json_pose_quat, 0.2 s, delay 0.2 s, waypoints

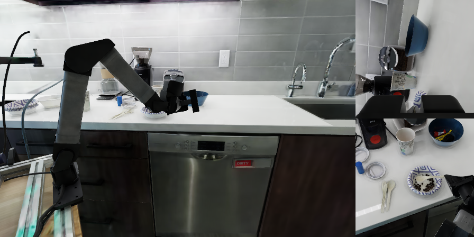R 454 130 74, 67 71 -20, 2 -28 -96, 1. Camera 52 -554 300, 51 78 -35, 83 -55 -1
{"arm": {"position": [0.454, 0.130, 0.074], "rotation": [0.562, -0.745, 0.209, -0.294], "gripper": 0.001}}

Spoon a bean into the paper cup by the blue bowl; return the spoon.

{"arm": {"position": [0.457, 0.124, 0.059], "rotation": [0.572, -0.733, 0.205, -0.305], "gripper": 0.000}}
